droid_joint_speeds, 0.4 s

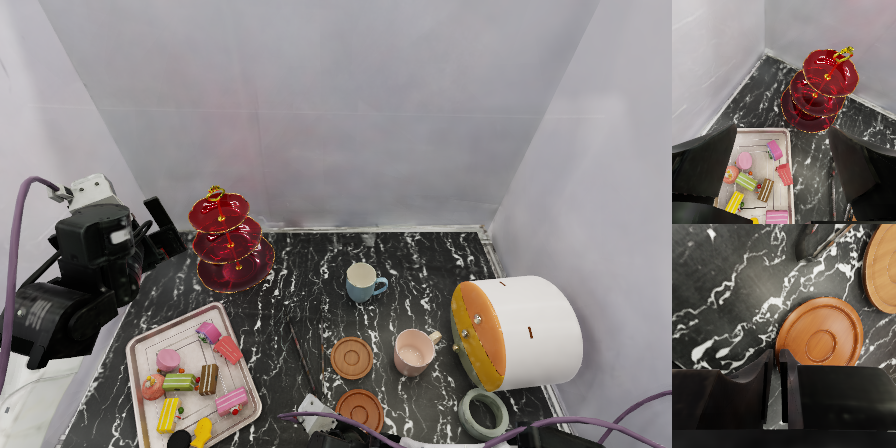R joints 79 82 38 -18 28 14, 127 -49 23, 54 30 -78, 75 -58 30, 8. L joints -14 75 104 -52 -37 -23, 334 309 420, 86 40 -31, 46 -88 13, 94. Camera -52 -33 857, 70 0 -71, 0 -100 0

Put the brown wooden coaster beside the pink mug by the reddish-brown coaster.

[0.01, -0.04, 0.10, -0.17, 0.01, 0.00, 0.71, 0.00, 0.00, 0.00, 0.00, 0.00, 0.00, 0.01]
